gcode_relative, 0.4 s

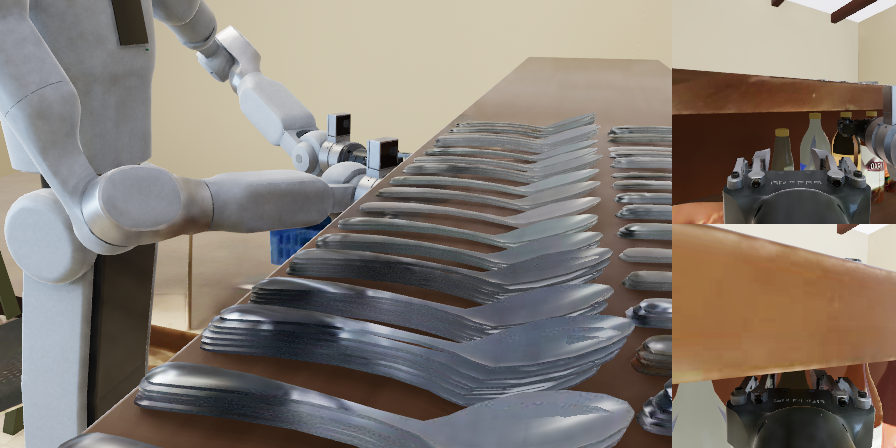R 663 -62 242, 87 -49 7, -50 -87 0, 40. L 498 231 230, 85 -52 7, -52 -85 0, 51. Camera 698 -879 494, -29 91 -31, 95 31 0

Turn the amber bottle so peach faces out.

T1 G91 G1 X0.1 Y-1.3 Z3.5 A0.1 B0.4 C4.0 S0.0
T2 G91 G1 X0.0 Y0.0 Z0.0 A0.0 B0.0 C0.0 S51.7
